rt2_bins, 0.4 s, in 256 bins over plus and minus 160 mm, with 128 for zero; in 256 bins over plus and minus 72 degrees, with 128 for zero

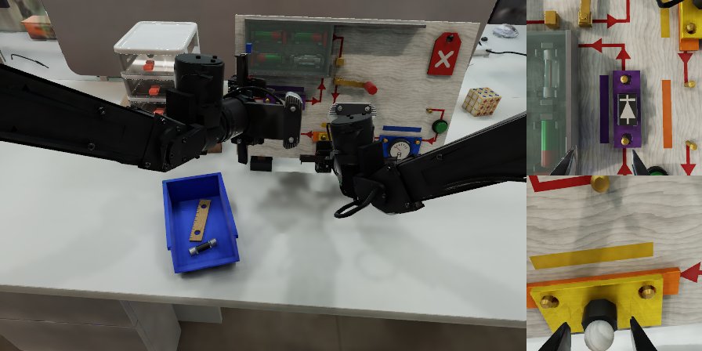R 502 -100 83, 92 -3 -39, -3 -100 0, 38. L 477 48 196, 84 -49 -23, -26 1 -97, 35. Camera -30 33 483, 74 3 -67, 5 -100 1

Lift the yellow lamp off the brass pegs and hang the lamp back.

0 134 127 127 128 128 128 145 128 128 128 128 128 128 151
